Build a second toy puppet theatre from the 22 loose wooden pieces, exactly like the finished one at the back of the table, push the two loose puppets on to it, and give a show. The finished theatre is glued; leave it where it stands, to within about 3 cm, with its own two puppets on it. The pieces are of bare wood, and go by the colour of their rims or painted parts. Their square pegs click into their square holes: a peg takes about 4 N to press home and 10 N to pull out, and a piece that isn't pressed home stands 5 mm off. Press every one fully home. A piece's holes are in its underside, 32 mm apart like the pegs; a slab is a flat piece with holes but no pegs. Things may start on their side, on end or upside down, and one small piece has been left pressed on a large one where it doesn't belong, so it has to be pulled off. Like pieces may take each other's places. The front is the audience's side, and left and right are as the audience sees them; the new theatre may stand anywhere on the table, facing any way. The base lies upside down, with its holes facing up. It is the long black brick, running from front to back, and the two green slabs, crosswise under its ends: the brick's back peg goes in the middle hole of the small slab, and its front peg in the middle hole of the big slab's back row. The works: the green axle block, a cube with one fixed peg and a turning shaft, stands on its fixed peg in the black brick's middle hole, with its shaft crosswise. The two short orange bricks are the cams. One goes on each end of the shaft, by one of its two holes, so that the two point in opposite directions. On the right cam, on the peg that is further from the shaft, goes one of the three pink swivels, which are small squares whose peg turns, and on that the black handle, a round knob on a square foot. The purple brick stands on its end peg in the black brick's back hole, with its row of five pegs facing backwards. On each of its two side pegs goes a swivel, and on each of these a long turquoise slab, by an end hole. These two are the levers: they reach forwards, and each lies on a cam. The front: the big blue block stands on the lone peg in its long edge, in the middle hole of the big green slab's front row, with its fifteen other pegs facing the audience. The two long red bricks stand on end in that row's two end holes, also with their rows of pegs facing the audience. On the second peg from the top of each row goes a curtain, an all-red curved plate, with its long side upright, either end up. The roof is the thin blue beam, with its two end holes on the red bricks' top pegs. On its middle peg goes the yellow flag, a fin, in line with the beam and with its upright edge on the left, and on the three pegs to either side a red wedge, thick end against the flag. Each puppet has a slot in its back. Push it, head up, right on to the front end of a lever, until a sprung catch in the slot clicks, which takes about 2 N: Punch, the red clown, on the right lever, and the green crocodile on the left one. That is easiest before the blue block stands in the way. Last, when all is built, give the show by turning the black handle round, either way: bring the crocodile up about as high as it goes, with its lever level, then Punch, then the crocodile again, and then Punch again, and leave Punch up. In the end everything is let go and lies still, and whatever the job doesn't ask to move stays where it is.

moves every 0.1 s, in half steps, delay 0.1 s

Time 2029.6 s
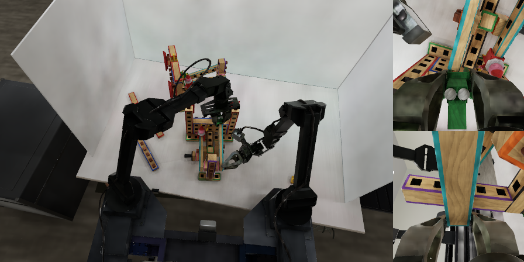C560 R524716332413506452501401485031 L522707378506599490404503473026

L500494484
L502494483
L500500500
L500500500500500500490
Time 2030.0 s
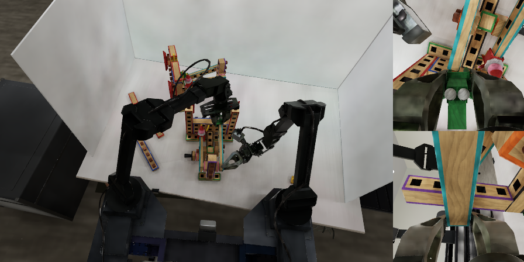C560 R524716332413506451501401485031 L522707377506599490404504473026

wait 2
L506502499
R500498502 L510502498
R501498504 L513502495498502500490
L515502494
L518500496
R501500504 L517504492
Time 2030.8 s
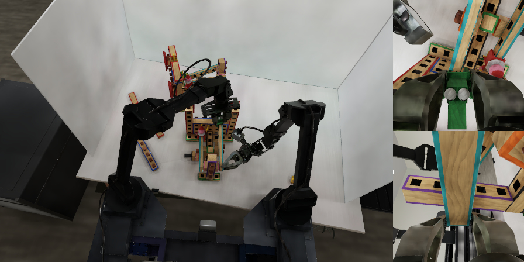C560 R524716332413506452502401485031 L523707377507599489404504473026

R501500506 L516504496
R501500504500502498490 L514502499
R501500506 L513504495500506502490
R501500506 L512502491500510502490
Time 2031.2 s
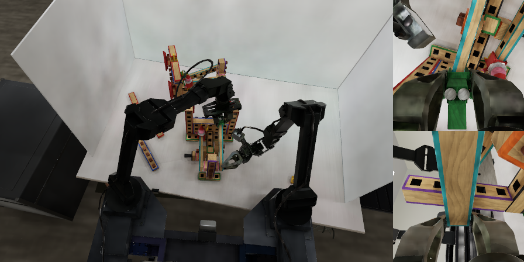C560 R524716332412506452501401486031 L524708377506599489404503473026

R502500508502502500490 L513502487500514502490
R504500509 L514502489500514500490
R502500510 L514502491500516500490
R502500508 L510506489499518502490
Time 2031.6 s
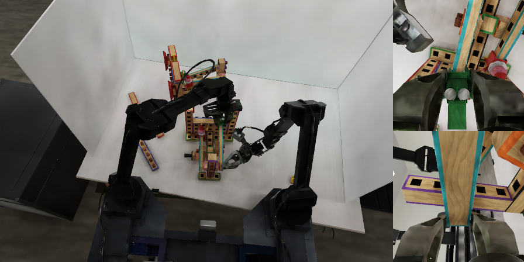C560 R524716332412506452501401486031 L524708376504599489402502479026

R502500508 L508506490499518504490
R502500508 L510504491500520502490
R502500508 L510506489500520502490
R502500508 L510506489500520502490
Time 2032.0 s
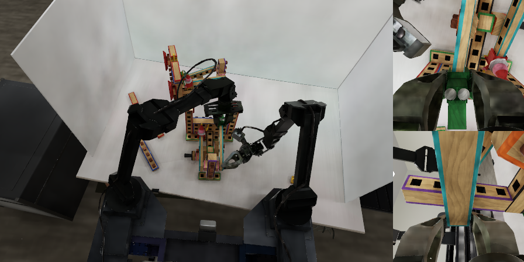C560 R524716332412506452501401486031 L524708376502599489401501488026

R502500508 L508508492500516502490
R502500508 L509508494500512502490
R501500504 L507512494500510502490
R500500502 L506512492499512502490
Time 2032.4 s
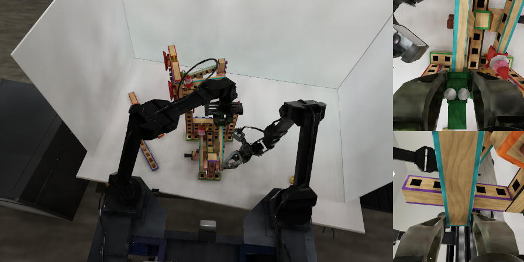C560 R524716332412506452501401486031 L524709376501599489400500495026

L507512494499510502490
R502500500 L504514493499510502490
R501500506 L507508484500510500490
R502500510504502501490 L507504478500510500490
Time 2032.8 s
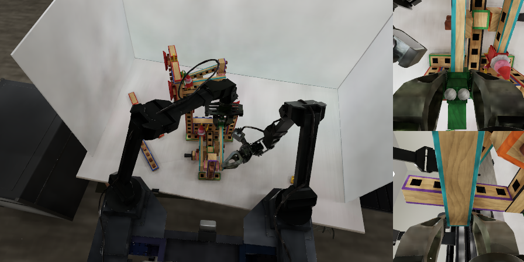C560 R524716332412506453501401486031 L524710376499599489400499500026

R503500514504504501490 L507504470498510500490
R504500518506506501490 L508502465498510500490
R505498519506506501490 L510500463498510500490
R503498522506506501490 L510500463498510500490
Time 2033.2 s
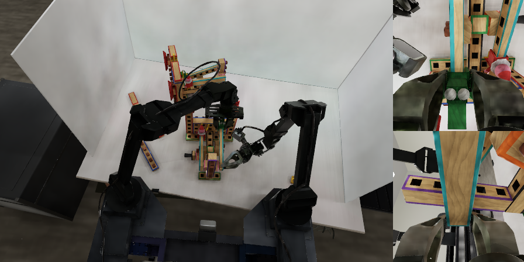C560 R525716333412506453501401486031 L524711374499599488400499503026

R503498522506506501490 L511498460496510501490
R504498526506508501490 L516498453494512501490
R504498528506508501490 L516500447494512501490
R505500532506510501490 L519500440492514502490
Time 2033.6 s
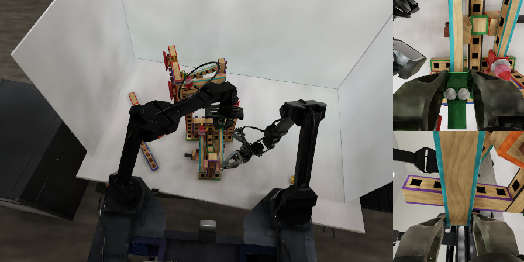C560 R525716333412506453501401486031 L524710373499599489400500504026

R503498532506510501490 L519498440494510501490
R503498532506510501490 L518500444494506501490
R503498532506512501490 L516502445492502502490
R504498534506512501490 L519498448494502501490
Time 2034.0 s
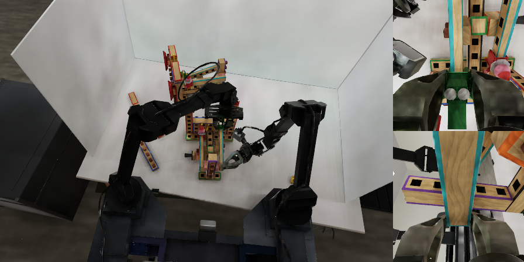C560 R525716332412506452501401486031 L524710373500599489400500503026

R503496532504512501490 L516500447492500502490
R503496532504512501490 L515500449492500502490
R504498534504512499490 L517502449492506502490
R504496534504512501490 L520502452494512501490
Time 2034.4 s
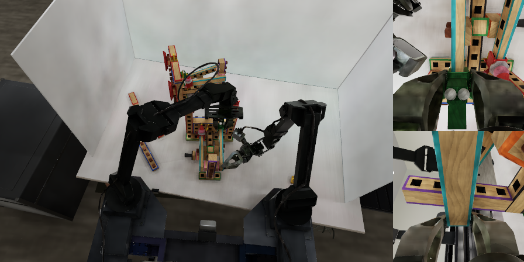C560 R525716332412506452501401485031 L524710373500599490400500499026

R504498534506512501490 L519504450492516502490
R504498534504512499490 L521504448492516502490
R503498530504510499490 L518504453492514502490
R502498528504510501490 L517500459494510501490
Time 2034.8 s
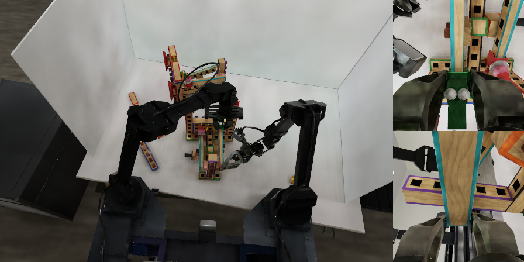C560 R525716332412506452501401485031 L524710373500599490400500501026

R504498526502510500490 L516500463494508501490
R503498522502508500490 L513498468496506501490
R503498522502508500490 L510498473496506501490
R503498520502506500490 L510498473
R502498518502506500490 L509496477498504500490
R502500518502506500490 L508496482
R502498516 L506496482498502500490
R501498512500504500490 L505494486
R501500512 L504494489500500500490
R500500510502502500490 L503492493
R501500506 L501492496
R500500500 L501492498502498500490
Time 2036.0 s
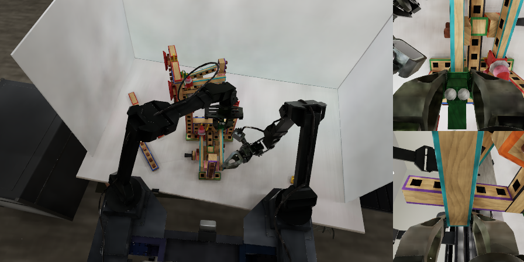C560 R525716332412506452501401485031 L524710373500599490400500501026

R500500502500500500490 L500490502
L500490500
L500492500
L500490500
L500490500
L500490500
L500490500
L500490500
L500490500
L500490500
L502488501
L500490500
L500490500
L502490500
L502490500
L502490500
L502490500
L500492500
L500490500
L500492498
L502492500
L500490500
L502490500
L503490497
L500488500
L502490500
L500492498500500500525
L502490500501500498525
L502490500501500498520
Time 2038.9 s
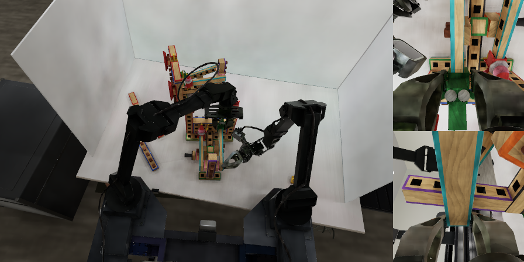C560 R525716333412506452501401485031 L524710373500599490400500500038

L500490502
L500492500
L500490500
L500490500
L500490502
L499492502
L498468500
L498446500498500500500
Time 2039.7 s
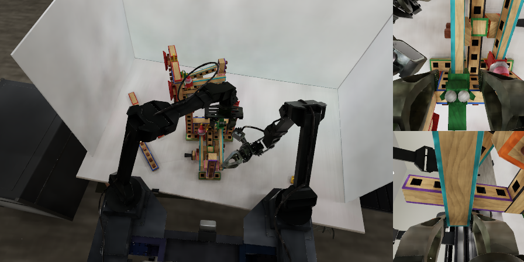C560 R525716333412506452501401485031 L524709373500599489400500500049

L501418487493504504500
L506402472487510505500
L491388469485510506500
L477380471482512504500
